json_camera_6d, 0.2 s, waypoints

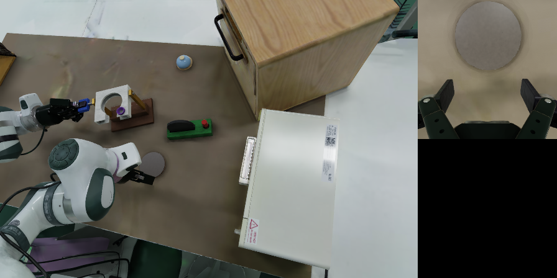R -231 127 811, 19 28 94, 93 25 -27, 85. L -437 -117 845, 97 -22 -12, -20 -37 -91, 15. Camera 810, -18 -33 -93
{"right": {"position": [-0.231, 0.127, 0.811], "rotation": [0.308, -0.928, 0.211, 0.932, 0.249, -0.265], "gripper": 0.085}, "left": {"position": [-0.437, -0.117, 0.845], "rotation": [-0.157, -0.900, 0.407, -0.203, -0.374, -0.905], "gripper": 0.015}}

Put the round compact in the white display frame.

{"right": {"position": [-0.229, 0.133, 0.831], "rotation": [0.305, -0.927, 0.219, 0.934, 0.246, -0.261], "gripper": 0.085}, "left": {"position": [-0.437, -0.117, 0.845], "rotation": [-0.158, -0.900, 0.407, -0.203, -0.374, -0.905], "gripper": 0.000}}
